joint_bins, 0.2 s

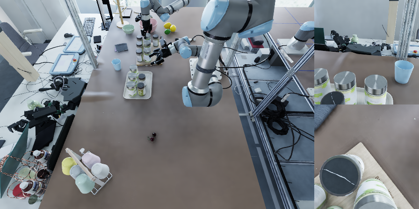R joints 49 -65 99 -90 121 85, 525 -313 121, 0 0 -100, -56 -83 0, 66. L joints -11 -126 -103 -77 -32 -100, 469 105 181, 89 19 -42, 22 -98 0, 88. Camera 363 1110 1018, 3 -57 -82, -100 -4 -1

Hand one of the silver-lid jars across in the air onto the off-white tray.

130 129 131 122 129 128 73 128 128 128 128 127 128 254
